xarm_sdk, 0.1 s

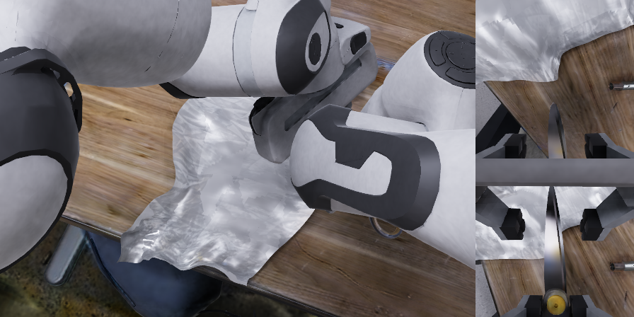R 456 -39 178, 7 16 -98, 91 -42 0, 21. L 479 18 186, -18 -37 -91, 90 -43 0, 45. Camera 51 -12 889, 44 16 -88, 34 -94 0
right.set_servo_cartesian([455.9, -39.1, 178.0, -179.8, -10.2, 65.1])
right.set_gripper_position(228)
left.set_servo_cartesian([479.3, 17.7, 186.4, -179.7, 24.6, 64.7])
left.set_gripper_position(491)

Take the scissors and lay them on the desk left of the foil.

right.set_servo_cartesian([455.9, -39.1, 178.0, -179.8, -10.1, 65.0])
right.set_gripper_position(0)
left.set_servo_cartesian([479.2, 12.5, 180.2, -179.7, 24.8, 65.5])
left.set_gripper_position(1)
